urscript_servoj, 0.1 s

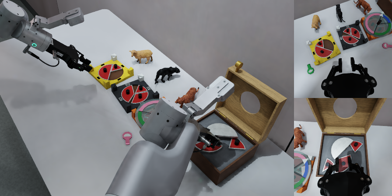R joints 45 37 -45 -86 81 47 -38, 616 -223 100, 70 8 -71, 11 -99 0, 24. L joints -28 58 38 -121 -92 47 42, 471 182 136, 67 -24 -71, -34 -94 0, 23. Camera 203 -529 717, 41 58 -70, 82 -57 0
servoj([0.7836, 0.6483, -0.7863, -1.5009, 1.4102, 0.8228, -0.6693]) # right
rq_move(168) # right
servoj([-0.4966, 1.0165, 0.6711, -2.1032, -1.6003, 0.8125, 0.7359]) # left
rq_move(172) # left

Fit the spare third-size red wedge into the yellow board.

rq_move(170) # right
servoj([-0.4932, 1.0202, 0.6686, -2.1006, -1.5983, 0.8117, 0.7322]) # left
rq_move(169) # left
